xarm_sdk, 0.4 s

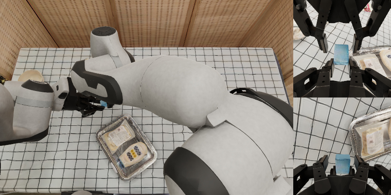R 432 182 124, -29 10 -95, -89 -40 23, 54. L 410 219 114, 16 -74 -66, -89 -40 23, 27. Camera 152 0 874, 37 3 -93, 7 -100 0
right.set_servo_cartesian([431.8, 182.0, 123.9, 166.6, 11.7, -68.8])
right.set_gripper_position(538)
left.set_servo_cartesian([409.8, 218.7, 114.5, 161.0, -46.0, -52.1])
left.set_gripper_position(271)

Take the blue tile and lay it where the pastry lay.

right.set_servo_cartesian([448.1, 144.3, 160.1, 166.5, 11.5, -68.9])
right.set_gripper_position(849)
left.set_servo_cartesian([420.3, 222.5, 109.5, 163.6, -45.6, -54.0])
left.set_gripper_position(2)
